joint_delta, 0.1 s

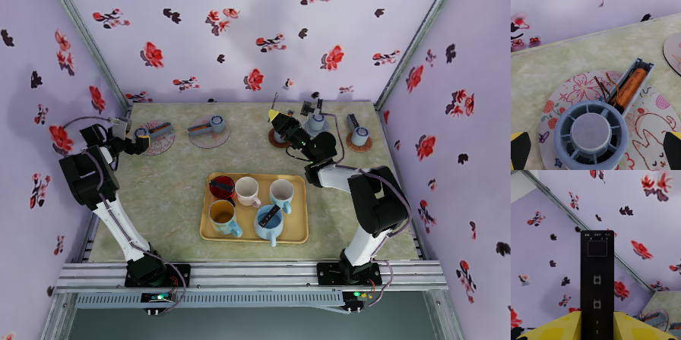R joints 22 99 48 73 -27 60, 411 -61 315, 61 72 33, 65 -22 -72, 19. L joints 30 127 78 10 48 30, 521 458 74, 82 -39 -43, -42 -91 2, 92. Camera -168 2 960, 51 -1 -86, -1 -100 1

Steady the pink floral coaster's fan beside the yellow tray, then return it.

R500500500500500500481 L493525507536488487501
